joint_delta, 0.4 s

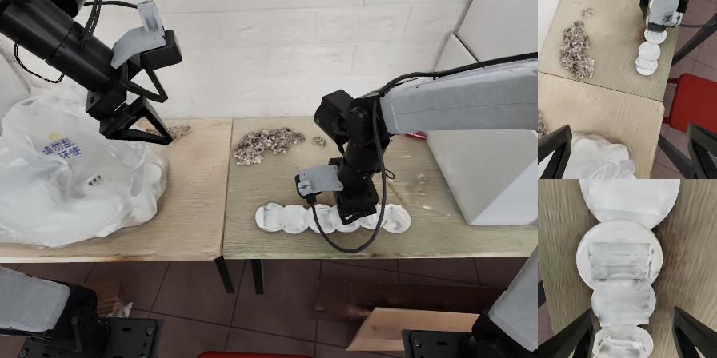R joints 34 103 64 -49 -2 -65, 260 -118 39, 1 5 -100, 99 16 2, 65. L joints -8 81 88 -82 29 60, 259 183 265, 16 -51 -84, -95 -32 1, 97. Camera -86 5 552, 62 4 -78, 4 -100 -2

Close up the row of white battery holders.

R504523483511518493499 L500500500500500500501
